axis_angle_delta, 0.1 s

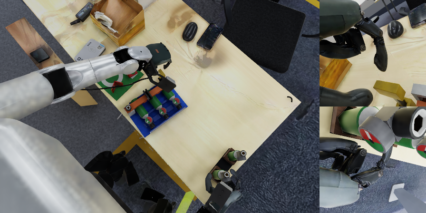R 329 -204 81, 62 71 -32, 77 -62 14, 53, tips 23 91 131, 2 163 142, -23 94 76, -48 99 82, -69 120 74. L 491 224 89, 1 1 -100, -97 24 0, 31, tips 20 -64 80, 9 -139 139, -18 -102 65, -33 -120 76, -54 -128 64. Camera 180 -41 901, 23 20 -95, 66 -75 0

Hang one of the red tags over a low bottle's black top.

right position: 0.0 0.0 0.0; rotation: 0.92 0.34 -0.19 0.1; gripper: 5.8; thumb: 0.0 0.1 0.0; index: 0.0 -0.1 0.0
left position: -1.7 3.7 1.9; rotation: 0.78 -0.55 -0.28 3.4; gripper: 3.8; thumb: 0.0 0.0 0.0; index: 0.0 0.0 0.0
